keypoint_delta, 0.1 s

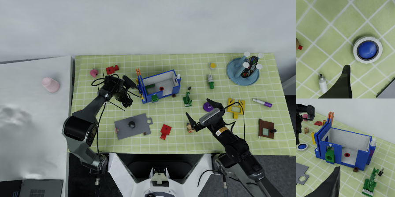R 172 763 219, -46 40 80, 85 -8 53, 100. L -186 926 319, 0 100 -1, 72 0 -69, 73. Camera 999, -5 94 33, 100 6 0

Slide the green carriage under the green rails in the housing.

R500500500 L499509501504499497497500503
